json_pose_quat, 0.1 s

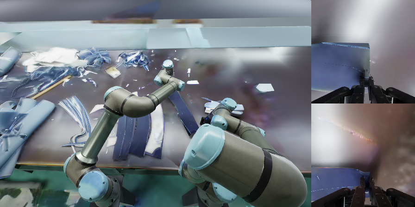R 356 -301 86, 1 26 -96, -100 1 0, 9. L 828 -127 88, 29 -17 -94, 89 40 20, 8. Camera -93 1 915, 65 2 -76, 1 -100 -2
{"right": {"position": [0.356, -0.301, 0.086], "rotation": [0.096, -0.698, 0.704, 0.092], "gripper": 0.009}, "left": {"position": [0.828, -0.127, 0.088], "rotation": [0.169, 0.546, 0.820, 0.011], "gripper": 0.008}}

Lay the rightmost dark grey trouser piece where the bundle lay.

{"right": {"position": [0.356, -0.311, 0.075], "rotation": [0.094, -0.698, 0.704, 0.093], "gripper": 0.000}, "left": {"position": [0.833, -0.136, 0.079], "rotation": [0.170, 0.546, 0.820, 0.012], "gripper": 0.000}}
